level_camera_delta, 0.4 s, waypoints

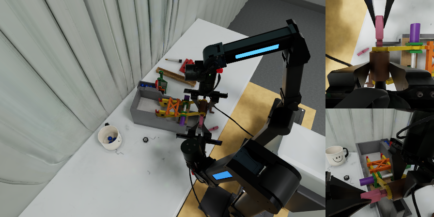R 165 705 428, 2 97 -26, -97 8 23, 38. L 146 707 349, 24 26 94, 97 -5 -23, 14. Camera 874, -1 86 52, 100 1 0

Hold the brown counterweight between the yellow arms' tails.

R501500501500500499462 L502498512502500501486
